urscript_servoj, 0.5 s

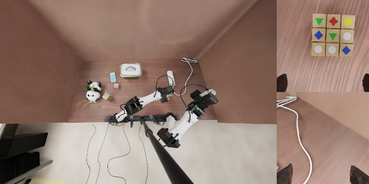R joints -48 47 52 -35 -1 -1, 195 -465 284, 57 -64 -51, -75 -67 1, 60. L joints -65 128 108 -50 5 11, 219 -220 91, 9 -34 -94, -97 -26 1, 84. Camera 26 45 891, 30 -1 -95, -1 -100 0
servoj([-0.8373, 0.8173, 0.9027, -0.6177, -0.0153, -0.0254]) # right
rq_move(98) # right
servoj([-1.1337, 2.2382, 1.8831, -0.8719, 0.0903, 0.1891]) # left
rq_move(33) # left

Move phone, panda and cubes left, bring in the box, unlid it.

rq_move(97) # right
servoj([-1.1488, 2.2427, 1.9177, -0.8672, 0.1048, 0.2073]) # left
rq_move(32) # left
